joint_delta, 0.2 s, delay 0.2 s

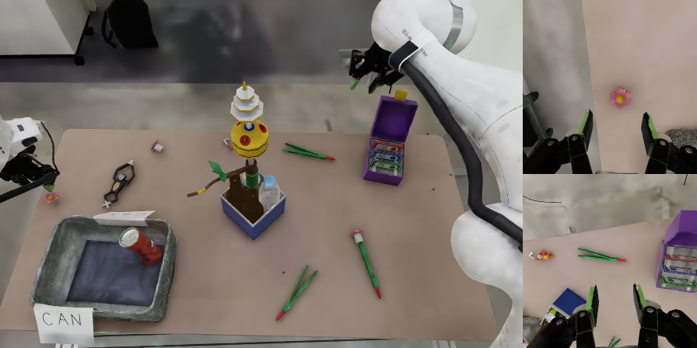R joints 8 24 -2 -73 13 102 15, 698 -279 255, 7 23 -97, -13 -96 -23, 46. L joints -1 3 18 -125 0 128 25, 520 563 91, 0 2 -100, -12 -99 -2, 61. Camera 28 -5 952, 51 -2 -86, -2 -100 0

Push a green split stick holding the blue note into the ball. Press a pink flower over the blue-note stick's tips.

R509490524454483538353499 L499500501500500500500499
